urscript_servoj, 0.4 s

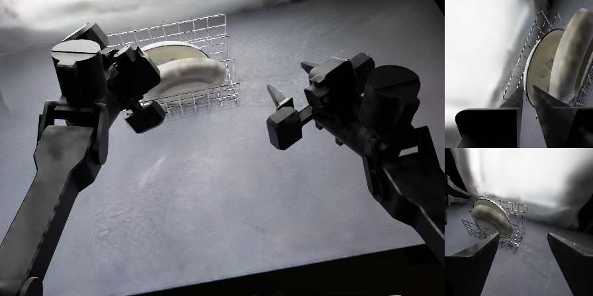R joints 1 81 53 6 -20 -9, 436 -185 220, 87 36 -35, 39 -92 1, 66. L joints -18 114 91 -7 5 57, 552 59 186, 79 -34 -50, -61 -38 -70, 12. Camera 150 -4 757, 34 -8 -94, -24 -97 0
servoj([0.0208, 1.4102, 0.9261, 0.1100, -0.3504, -0.1496]) # right
rq_move(59) # right
servoj([-0.3065, 1.9977, 1.5961, -0.1295, 0.0834, 0.9926]) # left
rq_move(219) # left

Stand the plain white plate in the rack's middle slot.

rq_move(60) # right
servoj([-0.3009, 1.9268, 1.5536, -0.1635, 0.0887, 0.9945]) # left
rq_move(194) # left
